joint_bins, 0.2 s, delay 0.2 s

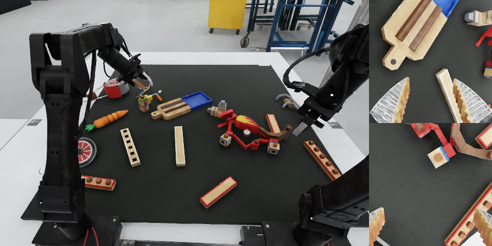R joints -14 77 69 -75 -11 -60, 241 -319 194, 17 14 -98, 71 -71 2, 80. L joints 0 129 122 -70 38 8, 483 185 172, 16 -61 -78, -27 -79 56, 40. Camera -195 -3 566, 75 4 -66, 4 -100 -1

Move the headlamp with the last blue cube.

128 129 129 127 128 128 226 127 130 119 148 114 154 110
